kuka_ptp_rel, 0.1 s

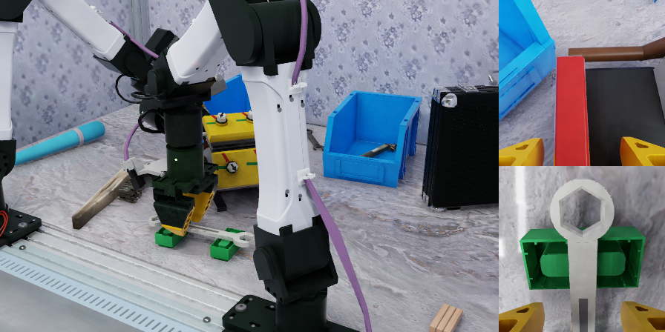R joints 65 100 63 -52 0 -33, 126 -34 38, -1 1 -100, 99 14 -1, 47. L joints -19 101 56 0 20 18, 409 114 80, 52 -53 -67, -70 -72 2, 45. Camera -575 -594 513, 78 49 -39, 53 -85 -1

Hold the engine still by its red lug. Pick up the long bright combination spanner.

R: PTP_REL {A1 0.01, A2 0.03, A3 0.01, A4 0.07, A5 0.00, A6 0.02}
R: GRIP(46.1)
L: PTP_REL {A1 0.00, A2 0.04, A3 0.11, A4 -0.05, A5 0.04, A6 0.03}
L: GRIP(44.6)
